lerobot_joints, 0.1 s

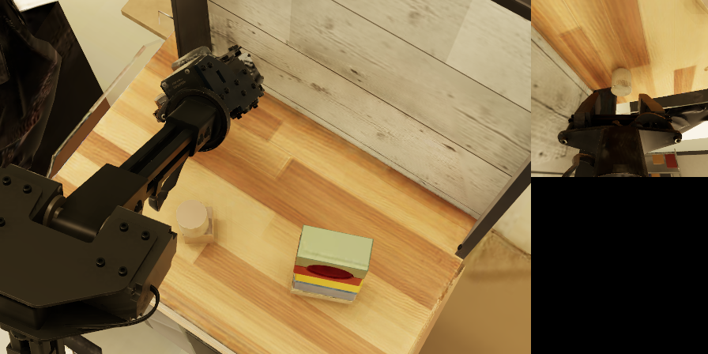R joints 11 21 19 43 41 -90, 352 140 52, 18 47 -87, -94 34 -1, 51. Camera 84 -123 771, 30 20 -93, 55 -84 0
{"j1.pos": 11.2, "j2.pos": 21.0, "j3.pos": 19.1, "j4.pos": 43.2, "j5.pos": 40.6, "j6.pos": -90.3, "grip.pos": 98}

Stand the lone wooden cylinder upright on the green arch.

{"j1.pos": 11.3, "j2.pos": 24.3, "j3.pos": 19.8, "j4.pos": 45.4, "j5.pos": 38.7, "j6.pos": -93.0, "grip.pos": 99}
